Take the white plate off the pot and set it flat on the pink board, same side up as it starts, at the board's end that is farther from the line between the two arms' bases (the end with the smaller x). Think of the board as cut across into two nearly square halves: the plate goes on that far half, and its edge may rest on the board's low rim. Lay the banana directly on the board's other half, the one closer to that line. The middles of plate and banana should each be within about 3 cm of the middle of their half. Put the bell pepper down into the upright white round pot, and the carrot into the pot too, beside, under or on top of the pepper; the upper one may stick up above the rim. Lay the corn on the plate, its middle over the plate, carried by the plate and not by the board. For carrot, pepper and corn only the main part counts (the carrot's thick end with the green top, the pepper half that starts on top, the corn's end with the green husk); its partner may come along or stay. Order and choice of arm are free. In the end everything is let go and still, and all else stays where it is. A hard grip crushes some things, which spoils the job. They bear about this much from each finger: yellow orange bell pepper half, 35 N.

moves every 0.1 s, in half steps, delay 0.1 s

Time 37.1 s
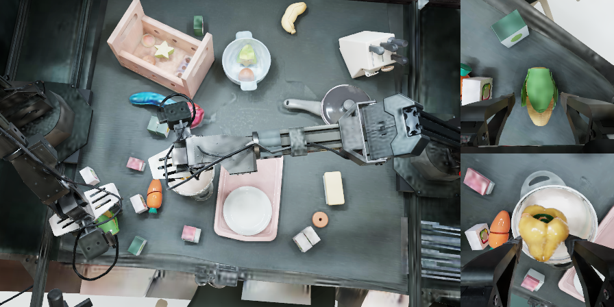C578 R478710287480598509594517529046 L432728259514597478586499551061

R500520500
R502540500
R500532500
R500534502
R500538500
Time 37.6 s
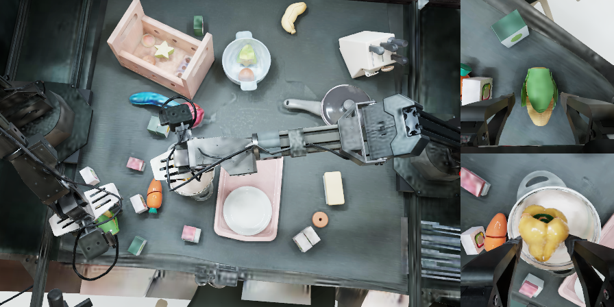C578 R478715287480598509594517529046 L432728259514597478586499551061

R500540500
R500532500
R500528500
R500524500
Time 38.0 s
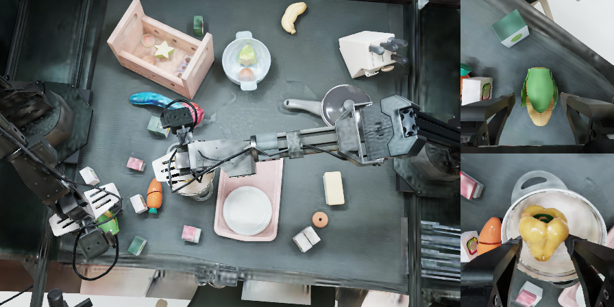C578 R478719287480598509594517529046 L432728259514597478586499551061

R502524502
R500522502
R500524500
R500524500
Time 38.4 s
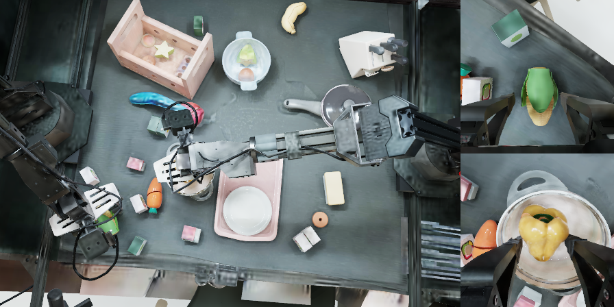C578 R478723287480597509594517529046 L432728259514597478586499551061

R502518500
R500510502
R502508500
R500504500
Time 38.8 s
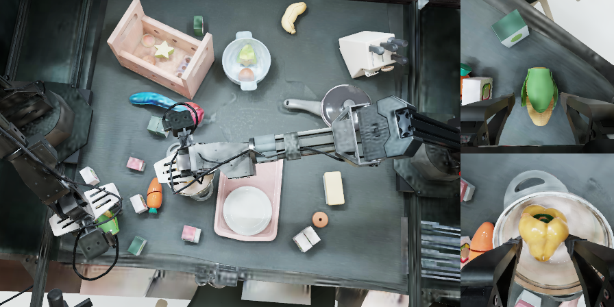C578 R478724287480598509594517529046 L432728259514597478586499551061

R500506500
R500506502
R500504500
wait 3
R500500500500502500514 L500500500500500500494
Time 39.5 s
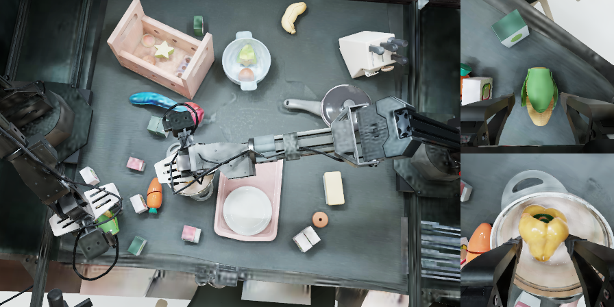C578 R478725287480598509594516529046 L432728259514597478586499551061

R498500500500502500510 L500500500500500500494
R498500500500500500505 L500500500500500500488
L500500498498500500488
L500500498500500500488
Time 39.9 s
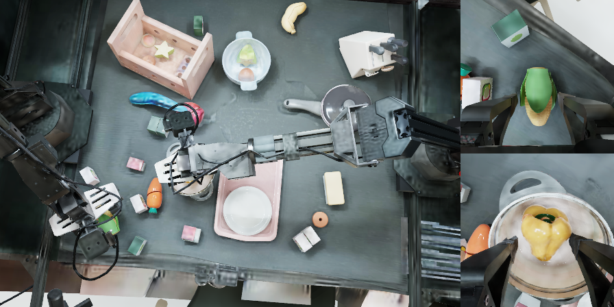C578 R478726287481598509595516528056 L432728259514597478586499551052

L500500500500500500488
L498500500500500500488
L500500500500500500488
L500500500500502500504
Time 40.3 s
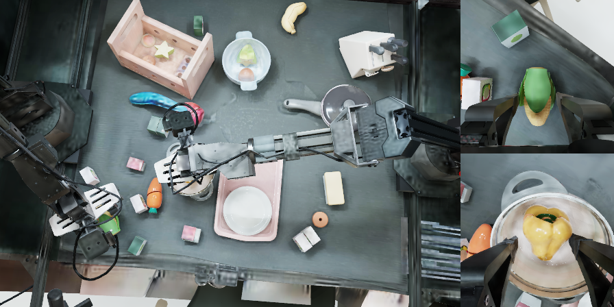C578 R478725287480598509594516528056 L432728259514597478586500551049

hold
R506474498
R512450497
R523430510498504500500
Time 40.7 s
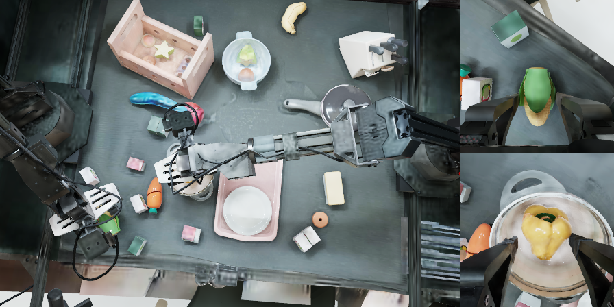C578 R479725287481598509595515528056 L432728259514597478586500551049

R530414526498508502500
R531424534498510502500
R539448555498516498500 L502484500
R544460571498520498500 L504470500
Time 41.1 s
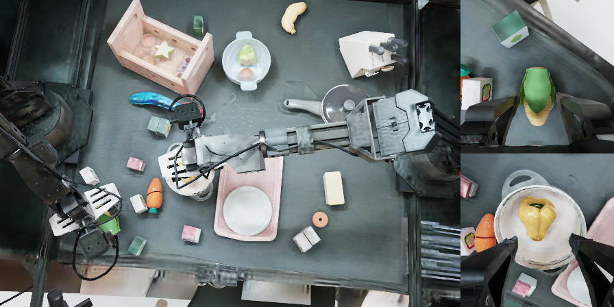C578 R483714288482598509595516526056 L432728260513597478586500551049

R549462582498522498500 L508458497
R535470559498516500500 L509464493
R535478559498516498500 L531460491498496498500
R541482565496516498500 L552456492498494498500
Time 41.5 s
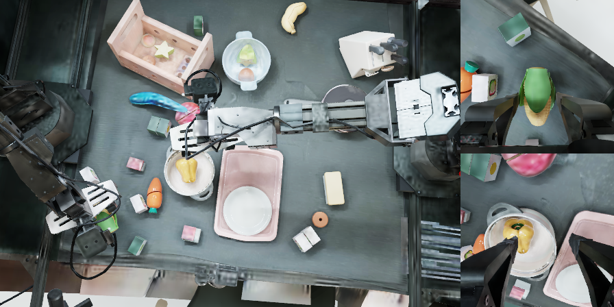C578 R489710299484598509598515516056 L432724261513597479586500551049

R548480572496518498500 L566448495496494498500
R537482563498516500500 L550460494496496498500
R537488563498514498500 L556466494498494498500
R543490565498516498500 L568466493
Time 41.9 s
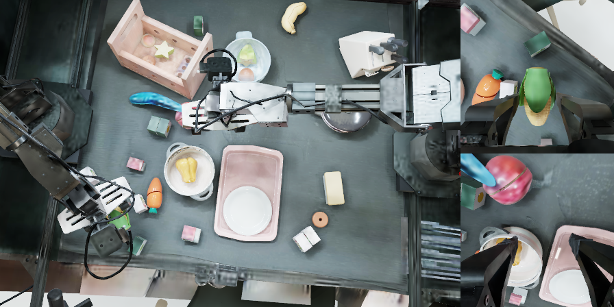C578 R495708309486599509599514507056 L440718261513597479585500553049

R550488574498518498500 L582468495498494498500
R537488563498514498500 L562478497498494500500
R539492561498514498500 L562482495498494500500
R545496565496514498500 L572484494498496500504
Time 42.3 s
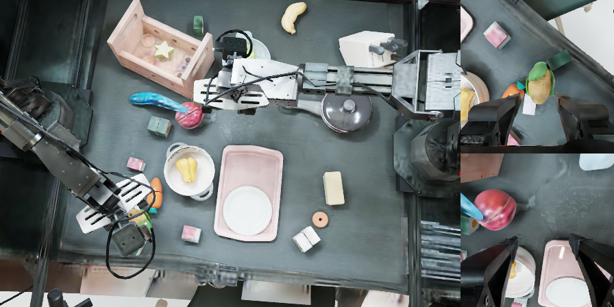C578 R501707319488599508599513498056 L452713261515597479583500556044

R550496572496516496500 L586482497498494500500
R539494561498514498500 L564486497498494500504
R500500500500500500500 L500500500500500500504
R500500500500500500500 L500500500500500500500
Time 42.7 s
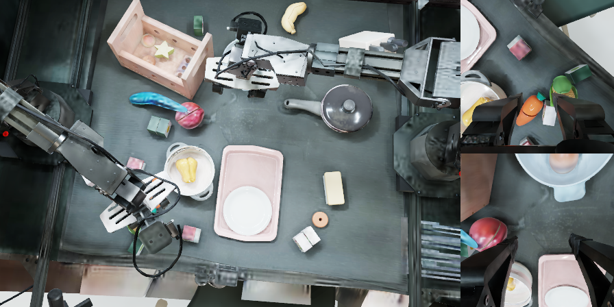C578 R507706329489599508599511490056 L463712262515597479581500558038

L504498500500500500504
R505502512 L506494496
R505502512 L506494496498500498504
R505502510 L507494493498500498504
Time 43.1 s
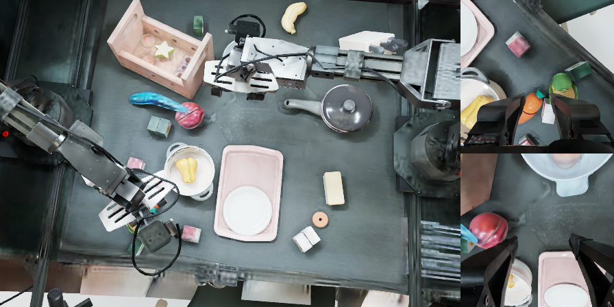C578 R506706327489599507599512491056 L462712263514597479581501558032

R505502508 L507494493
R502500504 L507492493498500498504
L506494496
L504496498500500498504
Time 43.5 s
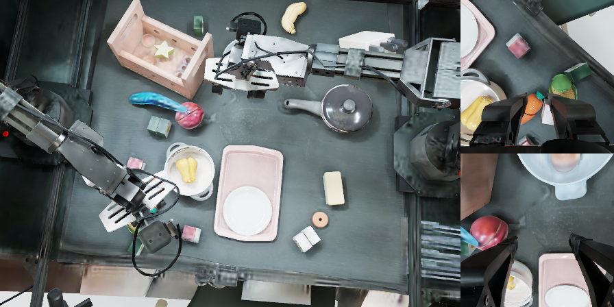C578 R507706328489599507599512490056 L462712262514597479581501558025

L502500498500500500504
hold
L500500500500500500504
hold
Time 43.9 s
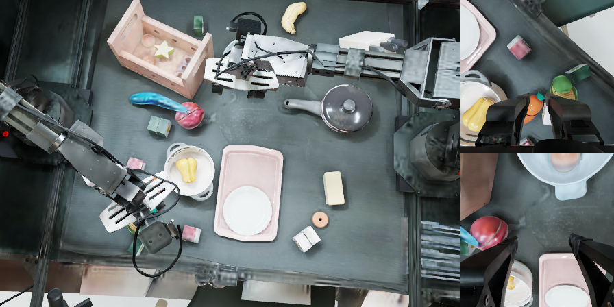C578 R507706328489599507599512490056 L463712262515597479582501558019

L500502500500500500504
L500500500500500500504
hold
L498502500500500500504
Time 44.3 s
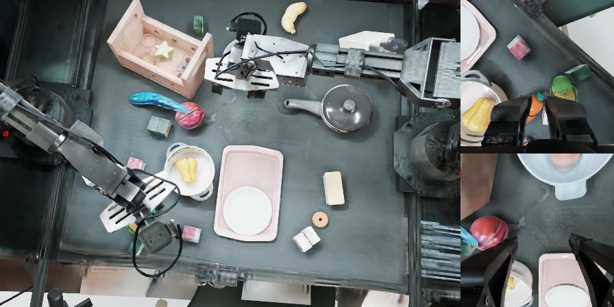C578 R507706328489599507599512490056 L463712262515597479582501558013

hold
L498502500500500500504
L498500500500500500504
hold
